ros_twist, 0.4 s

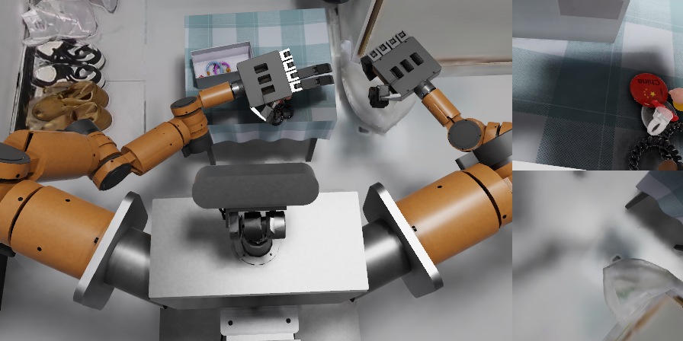R 450 -348 124, 8 8 -99, -99 8 -7, 34, tips -96 -77 145, -93 -111 149, -68 -127 147, -37 -90 43, -19 -109 36. L 443 -106 69, 18 -15 -97, 75 -62 24, 151, tips -96 48 166, -181 206 116, -158 229 112, -37 90 43, -19 109 34. Camera -219 0 1279, 34 -1 -94, -4 -100 -1

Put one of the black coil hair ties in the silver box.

right_twist: {linear: {x: 0.000, y: 0.000, z: 0.000}, angular: {x: 0.00, y: 0.00, z: 0.00}}
right_gripper: {position: 0.032}
right_thumb: {thumb_x: 0.000, thumb_y: 0.000, thumb_z: 0.000}
right_index: {index_x: 0.000, index_y: 0.000, index_z: 0.000}
right_middle: {middle_x: 0.000, middle_y: 0.000, middle_z: 0.000}
right_ring: {ring_x: 0.000, ring_y: 0.000, ring_z: 0.000}
right_little: {little_x: 0.000, little_y: 0.000, little_z: 0.000}
left_twist: {linear: {x: 0.005, y: 0.006, z: -0.047}, angular: {x: 0.00, y: 0.00, z: 0.00}}
left_gripper: {position: 0.150}
left_thumb: {thumb_x: 0.000, thumb_y: 0.000, thumb_z: 0.000}
left_index: {index_x: 0.000, index_y: 0.000, index_z: 0.000}
left_middle: {middle_x: 0.000, middle_y: 0.000, middle_z: 0.000}
left_ring: {ring_x: 0.000, ring_y: 0.000, ring_z: 0.000}
left_little: {little_x: 0.000, little_y: 0.000, little_z: 0.000}
